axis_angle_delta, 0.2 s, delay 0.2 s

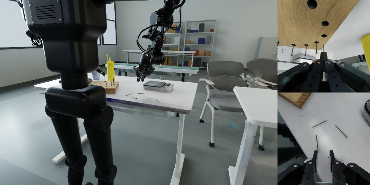R 264 -230 120, 17 38 -91, 84 -54 -6, 25. L 387 126 103, 48 -53 -70, 75 67 0, 2. Camera -575 -596 339, 87 39 -31, 41 -91 0

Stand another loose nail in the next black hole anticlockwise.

right position: -2.4 -11.2 -4.2; rotation: -0.83 0.48 -0.29 17.8; gripper: 2.6
left position: -0.1 -0.1 -1.3; rotation: 0.31 0.62 -0.72 0.5; gripper: 0.0
